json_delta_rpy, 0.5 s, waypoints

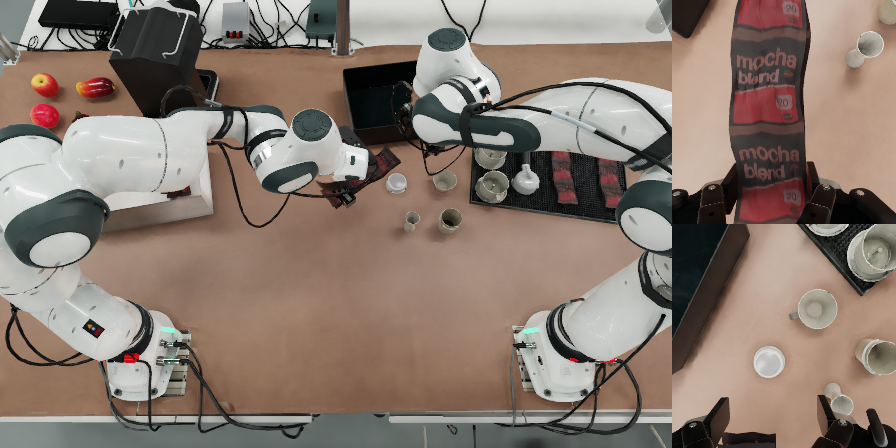R 448 -180 227, 1 -1 -100, -78 -62 0, 76. L 327 23 192, 12 -14 -98, -80 -60 -1, 57. Camera -191 18 1187, 40 1 -92, 0 -100 -1

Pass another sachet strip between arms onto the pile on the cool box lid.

{"right": {"position": {"x": 15.5, "y": -200.8, "z": -49.2}, "rotation": {"roll": 0.6, "pitch": 0.7, "yaw": 20.1}, "grip": 0.85}, "left": {"position": {"x": 20.6, "y": 160.8, "z": 23.1}, "rotation": {"roll": -1.7, "pitch": -0.2, "yaw": 25.6}, "grip": 0.19}}
